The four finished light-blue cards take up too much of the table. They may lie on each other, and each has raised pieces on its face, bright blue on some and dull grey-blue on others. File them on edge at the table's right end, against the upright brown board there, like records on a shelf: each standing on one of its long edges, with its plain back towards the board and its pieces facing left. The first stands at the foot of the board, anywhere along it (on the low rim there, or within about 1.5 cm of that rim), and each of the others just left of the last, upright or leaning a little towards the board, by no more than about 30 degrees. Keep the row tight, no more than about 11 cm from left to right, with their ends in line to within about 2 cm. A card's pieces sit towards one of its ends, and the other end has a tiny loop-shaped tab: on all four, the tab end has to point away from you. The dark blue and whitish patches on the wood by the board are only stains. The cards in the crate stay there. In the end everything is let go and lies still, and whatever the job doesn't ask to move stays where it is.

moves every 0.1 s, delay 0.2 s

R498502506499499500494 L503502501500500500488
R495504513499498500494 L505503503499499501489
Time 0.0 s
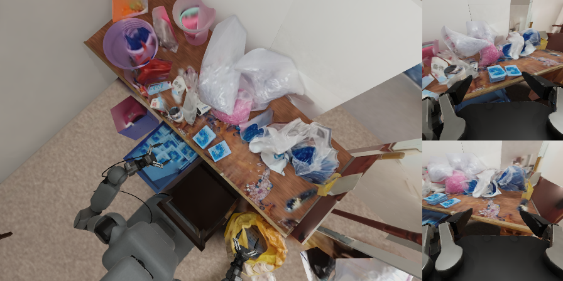C582 R558811170546527585588501452101e459820048 L440808281584525549550501413100e325822177

R491506523498495500495e523489490 L510505505499499502491e490491519
R488507530497494500500e532485487 L513505506499499502500e486487526
R486510532496493500500 L514509505498499503500
R486510533497493500500 L514510505497499504500
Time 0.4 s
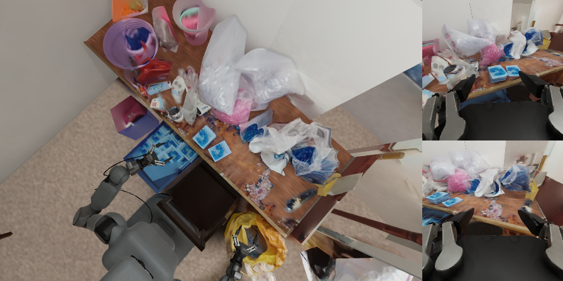C582 R556813176543529586590500456096e465819047 L443809283582527550552500414089e324821181

R488509532496493500500e541488497 L516506506498499503500e494490531
R488510532496492500500e547482496 L516505506498499502500e491485533
R487510532496492500500 L514509505498499504500
R488511532496492501500 L514508506498498504500
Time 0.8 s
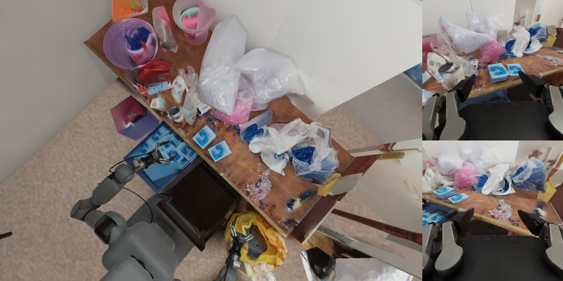C582 R550816189534533588593497465096e479815046 L448813285580532551554499416089e322819191

R488508533496492500500e549481507 L515505506498498503500e501491532
R489508532495492499500e553475508 L516505506497499503500e498485536
R488510531495491499500 L515508506498499504500
R488510532495491500500 L515507507498498504500
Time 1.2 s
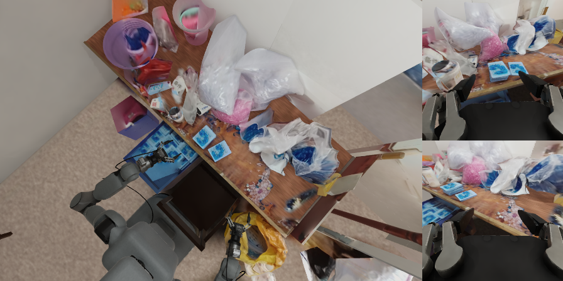C582 R545820201524538589597496475096e497810049 L453816288577538552556499417089e322816202

R489510532495492500500e542486523 L515506506497498503500e507490533
R489508532496491500500e541486525 L515504507498498503500e504484536
R490509531495491500500 L514507507498498505500
R490509532495492500500 L515507506497498504500
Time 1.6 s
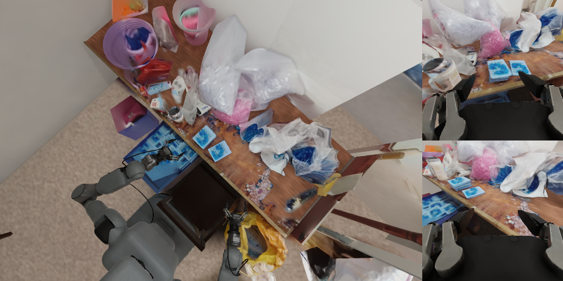C582 R539823213515543589599495486096e512805056 L458818290574543552559498419089e323814213

R489507534496492500500e527502535 L516505507498498503500e511486532
R489507533496491500500e528496535 L515506507498498504500e510483532
R491508531495491499500 L514507507498499504500
R491508532495491499500 L514506508498499504500
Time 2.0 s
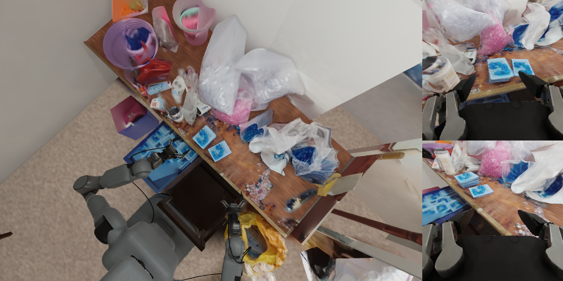C582 R533827226502550587600494501096e524806071 L464822294569550553562498422089e328809227

R490508533495491500500 L514506508497498504500e516489527
R491508532495492500500e522490538 L515505508498498504500e517486527
R491509532496492500500e522486537 L514505508499498504500
R491509532496492499500 L514506508498498503500
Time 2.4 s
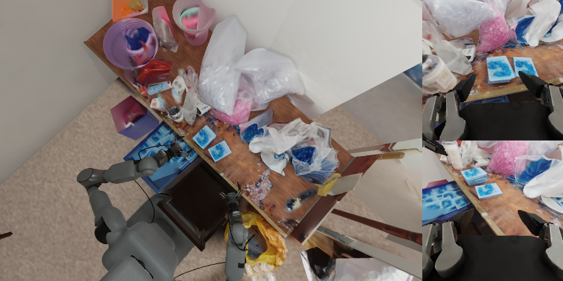C582 R529830237492555583599494513096e530807085 L469825296565555552564498423089e333806236

R491510532495492499500 L515506507497498503500e520492521
R491509532495492500500e515486541 L515506508498497504500e520489521
R493509532495493500500e514482541 L514505509499498504500
R493510532495493499500 L515506507498498503500
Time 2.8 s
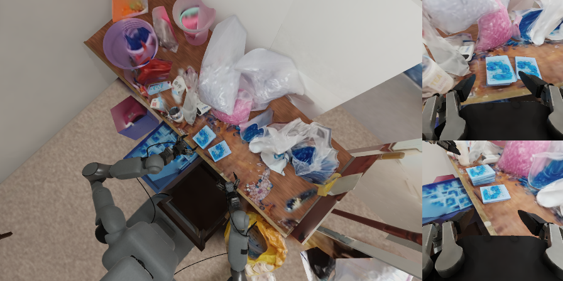C582 R522834251481561577596495527096e537803103 L474828299560561552567499426089e341803245

R491510532496493499500 L514507507497498503500
R492510531496493500500 L514507507498498503500e519491515
R493510531496493500500e504480541 L514507509498498503500
R494510532496494499500e503477542 L514508507498498503500
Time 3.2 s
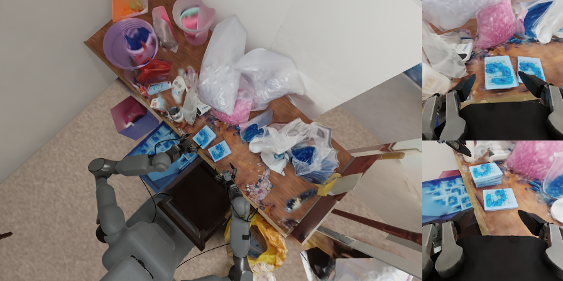C582 R517837264473565571592496538096e540798119 L480831302555565552569499428089e349802251

R499507518497497499500 L509504505e510491510
R498507515498498500500 L507504504e507487510
R498508517498497500500 L506504506500499502500
R494507520498496500500e498484527 L507506505
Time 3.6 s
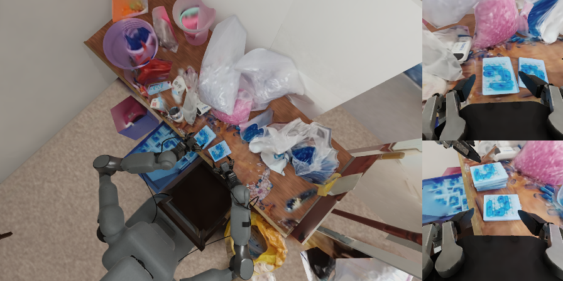C582 R514840274468568566589498545096e540792133 L484833304552568552571499429089e355799255

R500504512e501483516 L506503502499500501500e506487508
R504506508498500498500 L503504502e501482509
R500507508499499499500 L501502504
R497507508 L502504502
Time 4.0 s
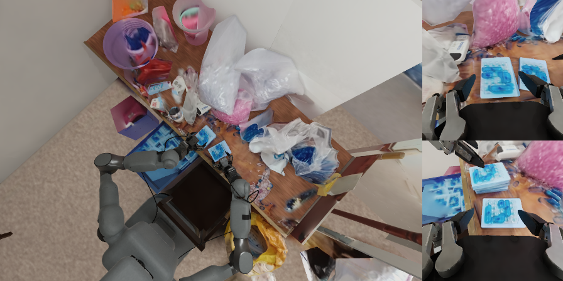C582 R512842280466569563588499548096e539788141 L486835306551569551571500430089e358797258

R500506506499499500500 L502504501499499501500e502487506
R500506506e500488510 L503503501e502483508
R499504507e500487510 L501501503
R502506505499499498500 L501502503
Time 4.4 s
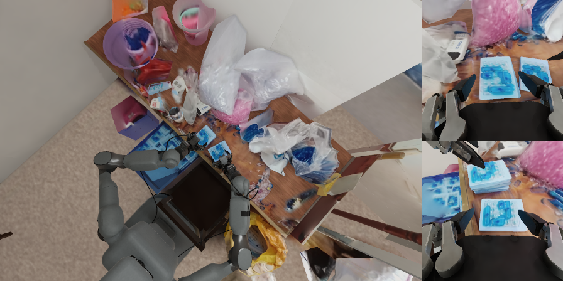C582 R510845282464570562587500550096e538787145 L487837306550570551572500430089e358793260

R500505505 L501503501
R500502503 Le500489504
Le500489504
L499499502
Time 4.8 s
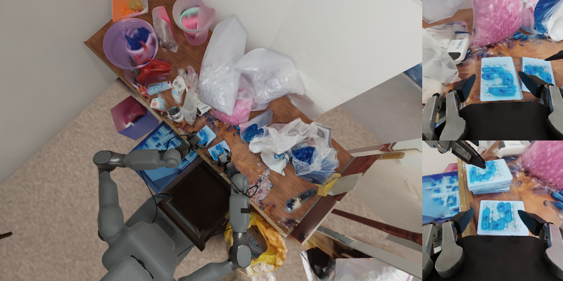C582 R509846284464571561586499551096e537784148 L487838307549571551572500431089e359790261

hold
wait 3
R503502500 L501502500
R505505501 L503505500
R504504500 L503504500
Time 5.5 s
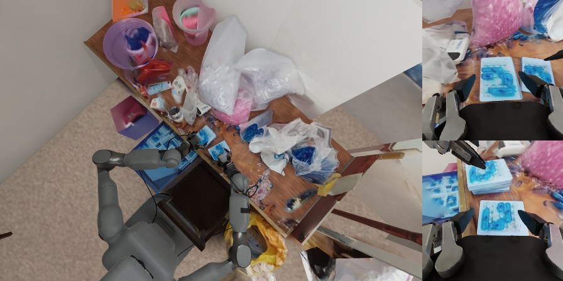C582 R510846285464571561586499551096e537784148 L487838307549571551572500431089e359788262

R501505500 L503506499e503491504
R501506500500501501500 L503507499e503489505
R501506500e501493502 L501504500
R501506501e501492503 L501504500
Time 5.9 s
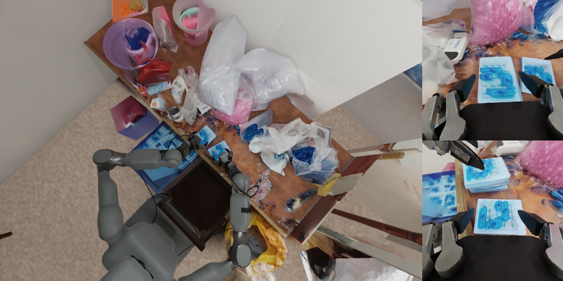C582 R512848285465571561586499551096e537784148 L489840307549570551572500431089e359787262

R504507500 L502505500
R502505500 L502505500
R499506500 L502507498e503492503
R498507500 L501508499e503491504
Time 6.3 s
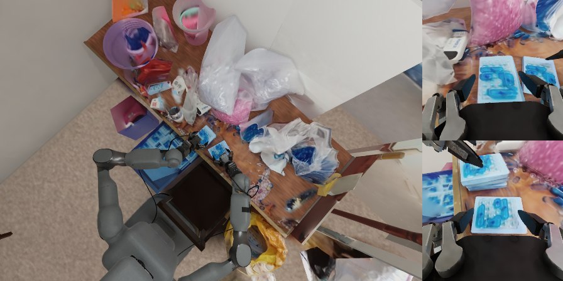C582 R513850285465571562587500550096e537782149 L489841307549570551572500431089e360785263

R498507500 L499505500
R499506500 L499505501
R499507500e500496503 L501505501
R499507500e500495503 L500505500
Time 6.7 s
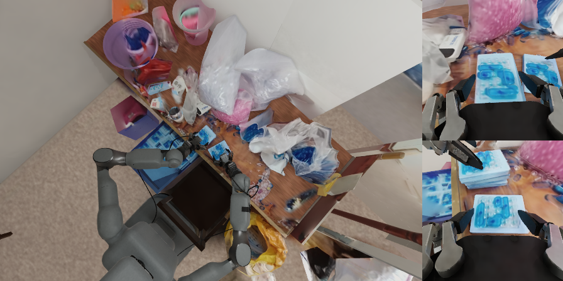C582 R513852285465571562587500550096e537783149 L489844307549571551572500430089e360784264

R500506500 L501506498
R499504501 L501506498e502495502
R499505500 L501507498e503494502
R498506500 L500506499
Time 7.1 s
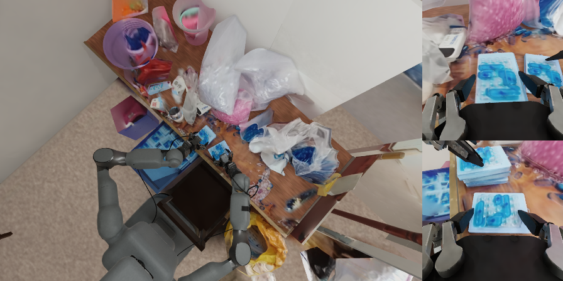C582 R513854285465571561587500550096e537782150 L489845307549570551572500431089e360784264

R499507500 L500505501
R500500500 L500500500
R500500500 L500500500
hold
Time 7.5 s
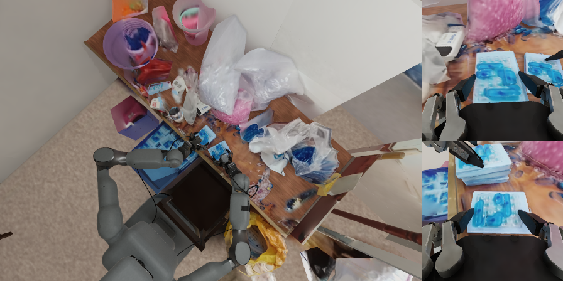C582 R513855285465570562587500550096e537783150 L489846307550570551572500431089e361782264

hold
R498503500
R498505500
R499507500
R500500500
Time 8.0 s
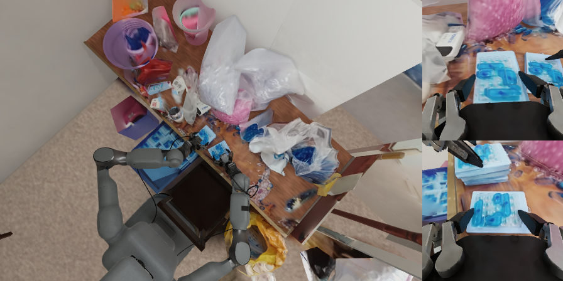C582 R513855285465571562587500550096e537783150 L489846308549570551572500431089e361782264

R500500500
hold
hold
hold
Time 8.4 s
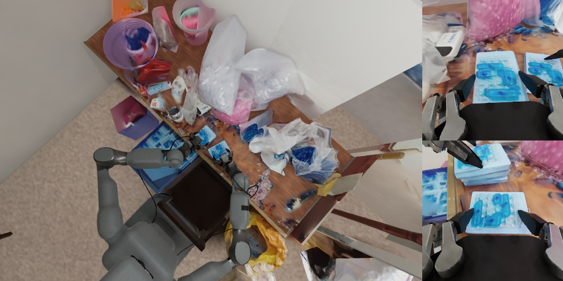C582 R513855285465570562587500550096e536783150 L489846307549570551572500431089e361782264

hold
R499500500501500500460 L500500500500500499460
R499500500501500500460 L500500500500500499460
R500501499500500500460 L499501499500500500460
R501502499500500500460 L498502500500500501460
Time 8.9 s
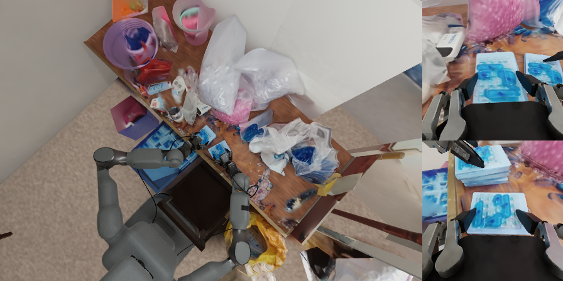C582 R513855286465570562587499550085e536783150 L490846308550570551572500431078e361782264

R501501499500500500460 L498501500500500500460
R501500499500500500460 L498500500500500500460
R502493497 L500496499e501493502
R504487496499500500490 L502492498e503492503
